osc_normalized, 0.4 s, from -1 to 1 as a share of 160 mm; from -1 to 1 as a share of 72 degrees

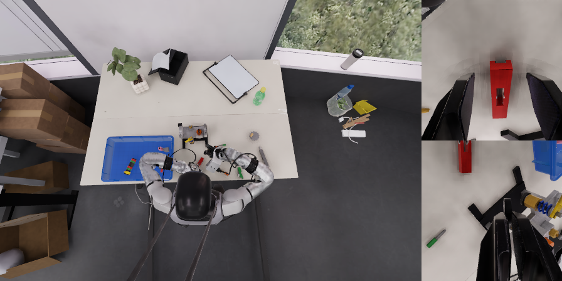R 239 -32 149, 23 55 -80, 27 75 60, 5. L 175 30 16, 23 -12 -97, 46 89 0, 46. Camera 19 -43 1053, 30 0 -95, 3 -100 1

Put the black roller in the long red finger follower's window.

[0.000, 0.000, 0.000, 0.000, 0.000, 0.000, 1.00, 0.000, 0.000, 0.000, 0.000, 0.000, 0.001, 0.90]
